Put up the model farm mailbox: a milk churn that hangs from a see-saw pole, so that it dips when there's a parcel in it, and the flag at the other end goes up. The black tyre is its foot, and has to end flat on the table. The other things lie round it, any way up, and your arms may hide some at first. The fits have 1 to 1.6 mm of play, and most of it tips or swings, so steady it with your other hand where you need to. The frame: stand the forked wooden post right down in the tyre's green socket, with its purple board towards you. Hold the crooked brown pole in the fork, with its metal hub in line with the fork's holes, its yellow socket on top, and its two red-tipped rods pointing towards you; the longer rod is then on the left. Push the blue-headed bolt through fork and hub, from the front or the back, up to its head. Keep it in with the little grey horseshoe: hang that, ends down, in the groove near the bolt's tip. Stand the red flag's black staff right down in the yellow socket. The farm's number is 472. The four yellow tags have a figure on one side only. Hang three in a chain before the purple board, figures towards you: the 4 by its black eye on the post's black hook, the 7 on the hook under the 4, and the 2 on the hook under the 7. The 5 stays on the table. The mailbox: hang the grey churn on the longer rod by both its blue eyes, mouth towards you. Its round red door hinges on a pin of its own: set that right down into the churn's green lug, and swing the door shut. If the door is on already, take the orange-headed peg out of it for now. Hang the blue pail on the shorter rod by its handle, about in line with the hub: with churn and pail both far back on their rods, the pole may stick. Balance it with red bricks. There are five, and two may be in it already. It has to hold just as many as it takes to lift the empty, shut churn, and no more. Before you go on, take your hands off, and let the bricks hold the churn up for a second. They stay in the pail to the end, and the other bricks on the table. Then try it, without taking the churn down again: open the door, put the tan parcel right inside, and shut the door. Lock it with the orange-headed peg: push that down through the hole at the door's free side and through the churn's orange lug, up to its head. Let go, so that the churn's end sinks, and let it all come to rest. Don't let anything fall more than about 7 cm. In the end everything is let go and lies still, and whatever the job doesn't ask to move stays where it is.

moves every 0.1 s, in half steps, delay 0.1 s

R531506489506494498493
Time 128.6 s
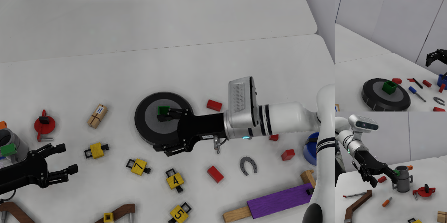C562 R495656318408538505509508599064e560616264 L449663307583531546555467423064e419617242

R559512479512488495493
R598524463519476487495
R619528450525466483500
R633534450517464475500
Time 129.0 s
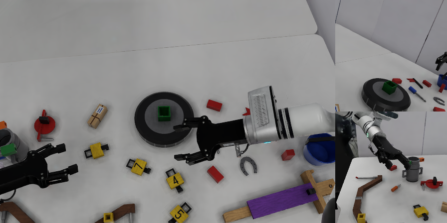C562 R508659311410543497494495600058e567613265 L449663307583531546555467423064e419617242

R632540452510464468500
R634538463506472468500
R638534471501482470500
R641530479499492470500
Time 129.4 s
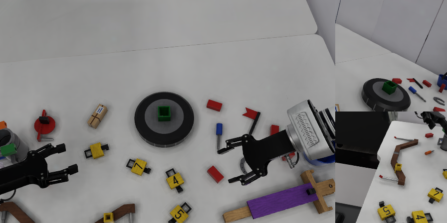C562 R538668301424562480468492595058e581604270 L449663307583531546555467423064e419617242

R641526485501498470500
R643524489503504470500
R643524487503508470500
R635528487504508468500
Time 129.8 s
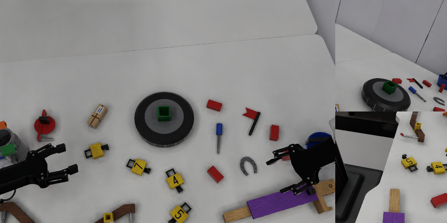C562 R566673298439577482468497595058e590597270 L449663307583531546555467423064e419617242

R625532486504510468500
R589534486503508474500
R561536487503506480500
R500500500500500500500
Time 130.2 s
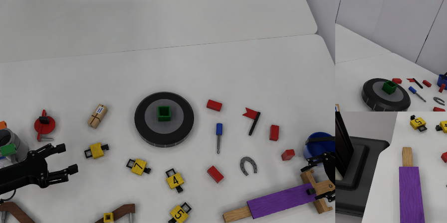C562 R581678297450585486471499596058e595596267 L449663307583531546555467423064e419617242

R500500500500500500500
R504498510
R512506501
hold
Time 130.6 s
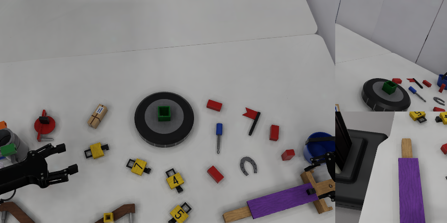C562 R583679297451586487472499596058e595597266 L449663307583531546555467423064e419617242

hold
hold
hold
R483526489500502498500
R467550478498504494500
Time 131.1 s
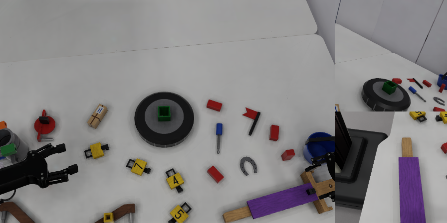C562 R582680297452587488473499596058e594599264 L449663307583531546555467423064e419617242

R459564470
R461562476
R471548485
R478536493
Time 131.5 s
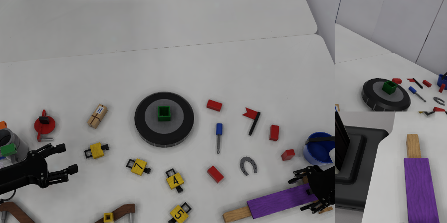C562 R575691293453588487474500596058e590606259 L449663307583531546555467423064e419617242

R492520498
R498508498
R500502502500500498473
R500500502500500498473
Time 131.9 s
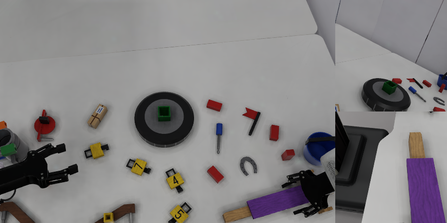C562 R574694292454588487474501597048e589608258 L449663307583531546555467423064e419617242

R500500502502500498483
R500500500500500500490
R500500498500500500490
R502500500500500500490
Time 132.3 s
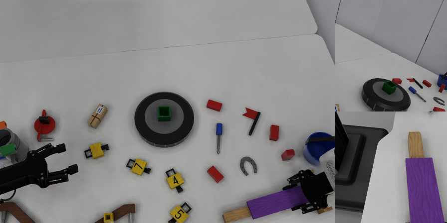C562 R573694292454588487474500596042e589608258 L449663307583531546555467423064e419617242

hold
hold
hold
hold
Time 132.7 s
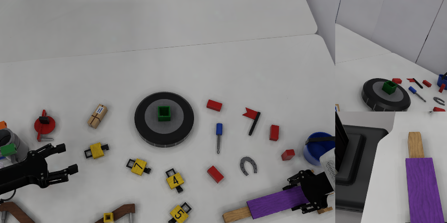C562 R573694292454588487474500597042e589608257 L449663307583531546555467423064e419617242

R500480500
R500458500
R490446506510496500490
R481446511518492499490
R457440514526484497490
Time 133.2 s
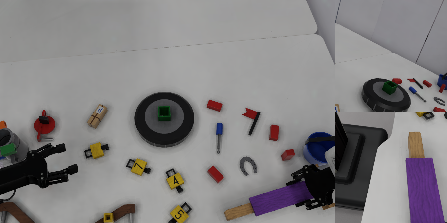C562 R573686293455589490472496596042e589610254 L449663307583531546555467423064e419617242

R441432523534480494490
R420428534543476490490
R408430538545474484490
R402432545547470478490
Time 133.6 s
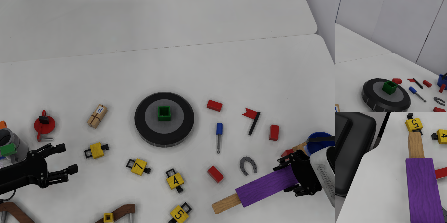C562 R561672299462592508458475587042e584615246 L449663307583531546555467423064e419617242

R401434553549468474490e478510505
R403434561552464470490e487500525
R407430568554460465490
R410430576554462465490
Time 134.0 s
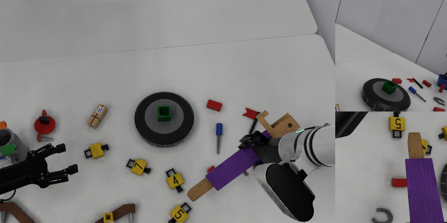C562 R542660310477592532432461562042e578618248 L449663307583531546555467423064e419617242

R404430575554460467490
R408432578554464467490e480472577
R404432577552466468490e482462585
R412438580550468464490
